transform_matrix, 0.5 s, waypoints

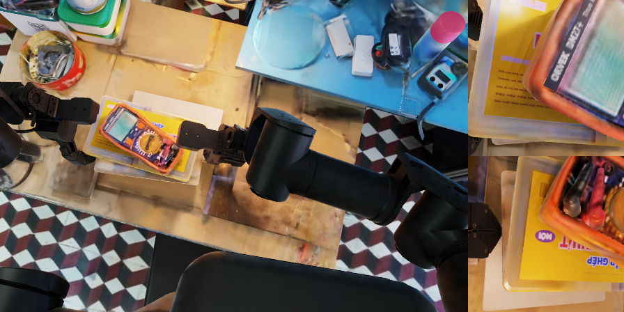R 304 123 70, 0 37 -93, 100 0 0, 0. L 299 403 62, 0 -22 -97, -100 -3 0, 92. Camera 153 40 921, 18 3 -98, 16 -99 0
right matrix: -0.006 1.000 0.002 0.304 0.929 0.005 0.370 0.123 0.370 0.004 -0.929 0.070; gripper: 0.000
left matrix: 0.030 -1.000 0.002 0.299 -0.974 -0.029 -0.224 0.403 0.224 0.005 -0.975 0.062; gripper: 0.092

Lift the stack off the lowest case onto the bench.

right matrix: -0.010 1.000 0.006 0.270 0.904 0.006 0.428 0.155 0.428 0.010 -0.904 0.087
left matrix: 0.000 -1.000 0.006 0.273 -0.971 -0.001 -0.239 0.400 0.239 -0.006 -0.971 0.066; gripper: 0.091
